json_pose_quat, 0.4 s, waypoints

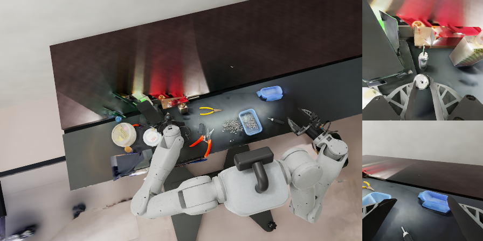R 255 -413 162, 90 34 -26, 35 -94 -2, 82. L 404 230 69, 55 -2 -84, -1 -100 2, 20. Camera 47 249 1413, 25 -6 -97, -25 -97 0
{"right": {"position": [0.255, -0.413, 0.162], "rotation": [0.113, -0.783, -0.135, -0.597], "gripper": 0.082}, "left": {"position": [0.404, 0.230, 0.069], "rotation": [0.010, 0.958, -0.001, 0.287], "gripper": 0.020}}

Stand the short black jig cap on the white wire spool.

{"left": {"position": [0.381, 0.280, 0.065], "rotation": [0.047, 0.945, -0.158, 0.281], "gripper": 0.009}}
